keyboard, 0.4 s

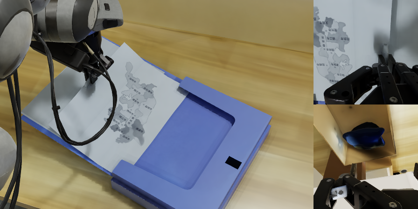R 444 578 215, 23 89 38, -84 -1 54, 87. L -152 837 710, 2 100 -1, -85 2 53, 9. Camera 954, 0 80 60, 100 0 0

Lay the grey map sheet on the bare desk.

L> a41 r2 w26 x8
